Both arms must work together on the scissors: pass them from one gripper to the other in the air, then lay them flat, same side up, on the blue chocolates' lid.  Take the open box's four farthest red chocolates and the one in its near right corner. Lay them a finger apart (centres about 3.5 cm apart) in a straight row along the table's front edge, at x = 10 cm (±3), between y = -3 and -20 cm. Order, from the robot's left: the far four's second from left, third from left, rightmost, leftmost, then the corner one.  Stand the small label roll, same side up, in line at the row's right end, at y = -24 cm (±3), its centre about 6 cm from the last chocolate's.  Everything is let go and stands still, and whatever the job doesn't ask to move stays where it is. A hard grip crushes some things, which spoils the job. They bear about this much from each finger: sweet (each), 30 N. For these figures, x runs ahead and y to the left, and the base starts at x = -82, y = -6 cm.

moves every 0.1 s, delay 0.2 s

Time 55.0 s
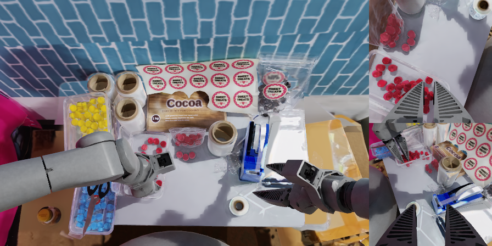C569 R546702288452584526548500588071e605641189 L469730292512599506535501406022e411592249 E500533

R507489512500501499500 L499503499
R506492509 L499503499
R506492508501500498500 L499502500
R505495506 L499502500e504496500
R505496505 L499502500e504495500
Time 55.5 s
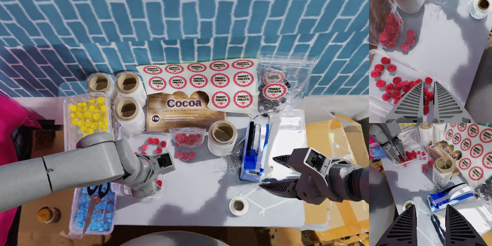C569 R548698292453585525548501588071e604641194 L469730291512599505536501407022e412592249 E500533

R505496505499500499500 L501499502
R505496505
R504494506
R502498503
hold
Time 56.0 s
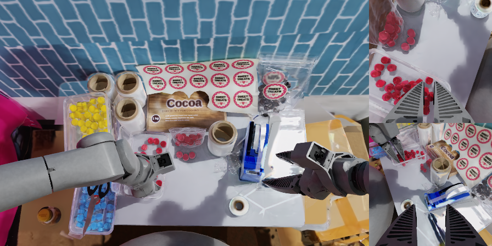C569 R550696294454586524548501588071e604639196 L469731291512599505536501407022e412591249 E500533

hold
hold
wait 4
L500503500
L500506500
L500507500
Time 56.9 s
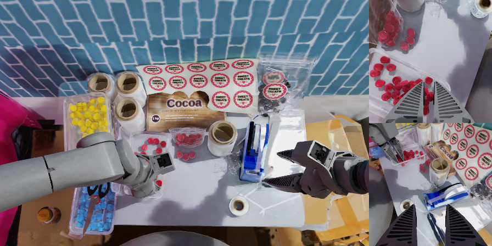C569 R550696294455586524548501588071e604639197 L469731292512599505536501407022e413591249 E500533

L500506499500507500500
L500504499501513500500
L502501498501515500500
L503500498500516500500
L503500499500516500500
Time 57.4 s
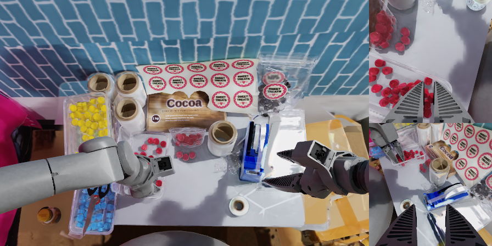C569 R550696294455586524548501588071e604639197 L469734291512599504523501403022e414591249 E500533

L503500500501516500500
L502500500501510500500
L502499500500503500500
hold
Le496503500
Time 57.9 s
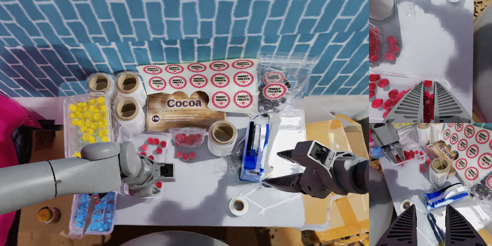C569 R550696294455586524548501588071e604639197 L470734291513599501504501400022e416589249 E500533

Le496503500
L497502499500500500495
L498501499500500500495
L498500500500500500494
L499500500500500500494
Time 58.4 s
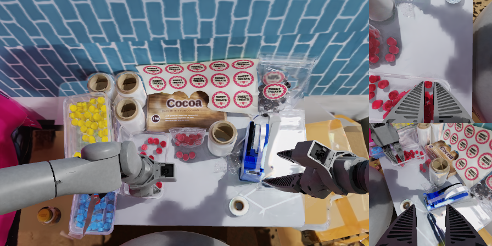C569 R550696294455586524548501588071e604639197 L470734291513599502503501400017e415590249 E500533

L500500500500500500494
hold
hold
hold
L500500500500500500507
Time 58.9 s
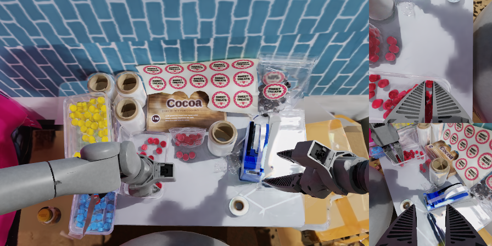C569 R550696294455586524548501588071e604639197 L470734291513599502503501400014e415590249 E500533

hold
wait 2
L499488500
L499477500
L499469503
L499468502
